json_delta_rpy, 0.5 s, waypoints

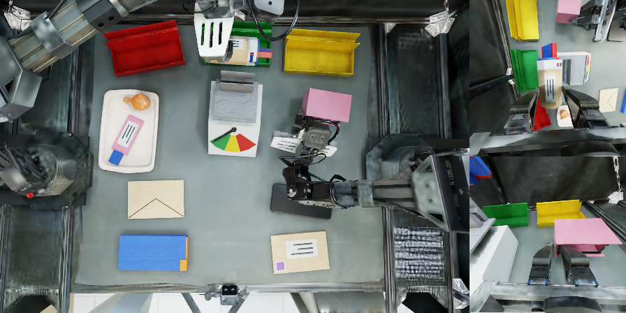R 149 -192 58, 93 -15 -34, -16 -99 0, 4. L 254 11 202, -3 -23 -97, -100 5 2, 51. Camera -10 -1 705, 7 -2 -100, 0 -100 2

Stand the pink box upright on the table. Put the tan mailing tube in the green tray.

{"right": {"position": {"x": -0.2, "y": 0.1, "z": 0.0}, "rotation": {"roll": 0.0, "pitch": 0.0, "yaw": -0.1}, "grip": 0.00}, "left": {"position": {"x": 64.2, "y": -0.8, "z": -81.8}, "rotation": {"roll": -1.3, "pitch": -0.5, "yaw": 0.7}, "grip": 0.61}}
